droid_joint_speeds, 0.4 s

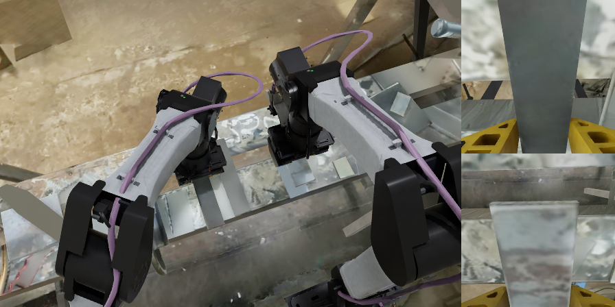R joints -2 94 64 -61 0 0, 273 -241 73, -2 0 -100, -4 -100 0, 41. L joints -41 134 106 -66 2 -39, 321 -58 12, -7 1 -100, -4 -100 -1, 35. Camera 39 -17 804, 36 -14 -92, -36 -93 0

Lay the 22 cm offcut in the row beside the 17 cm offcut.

[0.00, 0.00, 0.00, 0.00, 0.00, 0.00, 1.00, 0.00, -0.02, 0.02, -0.02, -0.01, -0.01, 0.47]
